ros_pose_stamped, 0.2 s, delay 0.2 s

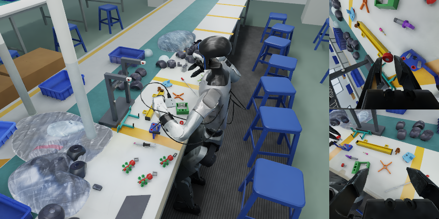R 160 -283 176, 74 32 -60, 35 -93 -6, 82. L 270 47 112, 21 -60 -77, -46 64 -62, 23. Camera -34 966 893, 22 -75 -63, -96 -28 0
right_pose: {position: {x: 0.1598, y: -0.2829, z: 0.1760}, orientation: {x: -0.881, y: -0.148, z: -0.437, w: 0.106}}
right_gripper: {position: 0.0822}
left_pose: {position: {x: 0.2698, y: 0.0472, z: 0.1122}, orientation: {x: -0.261, y: 0.905, z: -0.337, w: 0.019}}
left_gripper: {position: 0.0230}

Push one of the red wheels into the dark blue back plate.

left_pose: {position: {x: 0.2853, y: 0.0570, z: 0.0855}, orientation: {x: -0.004, y: 0.973, z: -0.203, w: 0.108}}
left_gripper: {position: 0.0000}
